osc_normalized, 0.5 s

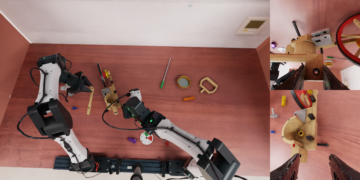R 287 74 142, 52 50 -69, 33 -87 -37, 44. L 360 266 168, -2 -58 -81, 100 -1 -3, 25. Camera 47 17 934, 38 2 -93, 4 -100 -1

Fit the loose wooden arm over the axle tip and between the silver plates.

[-0.186, 0.183, -0.050, -0.290, -0.060, 0.002, 0.02, 0.056, 0.314, -0.147, -0.032, -0.003, 0.131, 1.00]
